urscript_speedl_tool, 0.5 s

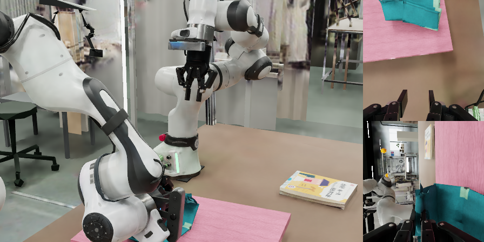R -21 575 1195, 42 23 88, -9 97 -21, 12. L 37 408 1553, -12 95 -28, -87 3 49, 37. Camera 776, 0 30 95, 100 0 0

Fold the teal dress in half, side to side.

speedl(in_tool([0.000, 0.076, -0.073, -0.30, 0.00, 0.00]), a=5) # right
rq_move(255) # right
speedl(in_tool([0.000, 0.000, 0.000, 0.00, 0.00, 0.00]), a=5) # left
rq_move(146) # left
